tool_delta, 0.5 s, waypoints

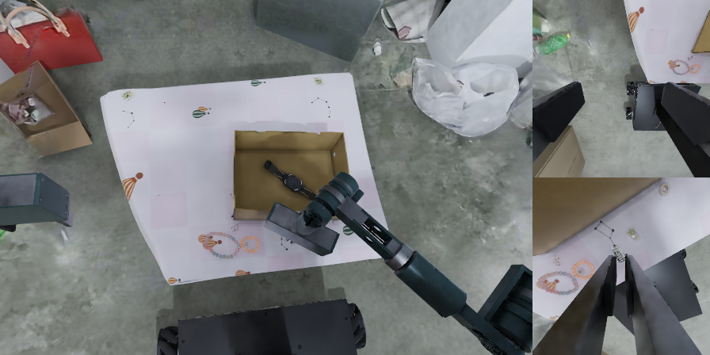R 153 815 150, 2 100 3, 90 0 -44, 8. L -316 574 125, -1 100 1, 99 1 12, 80. Camera 919, 10 93 35, 99 -11 0

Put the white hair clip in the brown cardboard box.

R588492433509507449492 L498498500
